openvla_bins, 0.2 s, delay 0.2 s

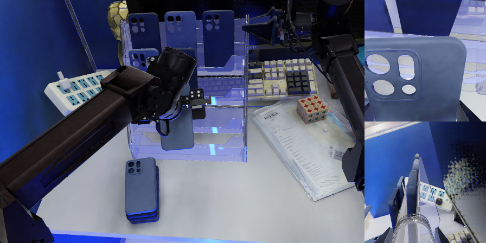R 151 -222 796, -99 -6 16, 17 -52 84, 41. L -17 -26 754, 13 4 99, 99 -9 -13, 71. Camera 766, -12 -66 -74

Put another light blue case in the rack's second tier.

128 128 128 128 128 128 74 144 107 124 155 128 127 170
